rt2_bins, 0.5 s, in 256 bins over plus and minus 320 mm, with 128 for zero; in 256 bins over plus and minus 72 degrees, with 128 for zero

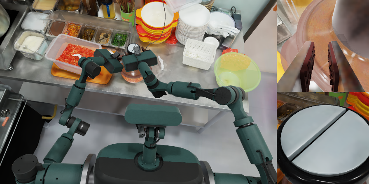R 614 83 244, 83 30 -47, 34 -94 0, 86. L 629 157 133, 53 -52 -67, -71 -71 0, 12. Camera -4 42 1100, 41 1 -91, 6 -100 2

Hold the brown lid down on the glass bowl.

0 130 128 127 128 128 128 0 128 128 126 128 128 128 255
